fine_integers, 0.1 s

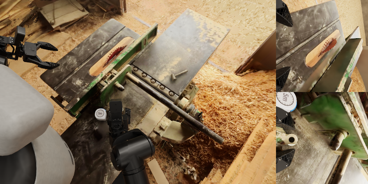R 348 47 26, 40 58 -70, 82 -58 -1, 46. L 262 448 102, 74 -29 -60, -38 -92 -2, 92. Camera 223 -247 844, 28 35 -90, 78 -63 0
34758,4721,2647,-23170,-11958,-9591,4630,26225,44796,10195,26246,-5286,13143,9240

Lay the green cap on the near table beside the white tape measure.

34792,4540,2760,-23228,-12015,-9577,5610,26225,44795,10195,26246,-5286,13143,9240
